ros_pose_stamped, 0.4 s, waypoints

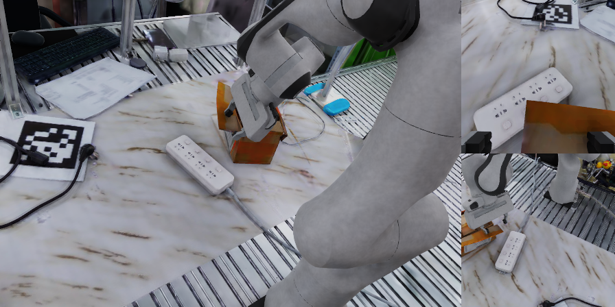R 454 -122 147, 18 47 -86, 93 -38 -1, 76. Camera -90 470 815, 47 -54 -69, -56 -79 24
pose: {position: {x: 0.4536, y: -0.1220, z: 0.1467}, orientation: {x: -0.802, y: -0.537, z: -0.214, w: 0.150}}
gripper: {position: 0.0762}

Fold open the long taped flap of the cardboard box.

pose: {position: {x: 0.4576, y: -0.1206, z: 0.1413}, orientation: {x: -0.806, y: -0.531, z: -0.218, w: 0.143}}
gripper: {position: 0.0780}
